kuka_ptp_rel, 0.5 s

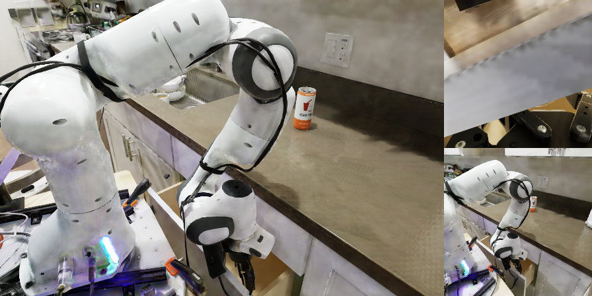R joints -14 66 0 -140 0 211 2, 323 -84 -318, 6 -2 -100, 26 96 0, 82. Camera 7 -505 438, 43 74 -51, 86 -51 0

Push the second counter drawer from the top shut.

PTP_REL {A1 -2.86, A2 -22.87, A3 1.91, A4 -15.84, A5 2.87, A6 -7.74, A7 1.73}
GRIP(27.8)
